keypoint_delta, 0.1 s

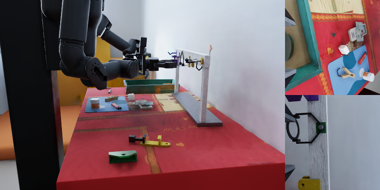R 149 128 1130, 100 -1 6, 6 3 -100, 73. L -23 245 1441, -10 68 -72, -99 -2 12, 75. Camera 334, 0 24 97, 100 0 0

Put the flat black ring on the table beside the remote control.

R503499514499500507502497498 L500500500504500499495500500
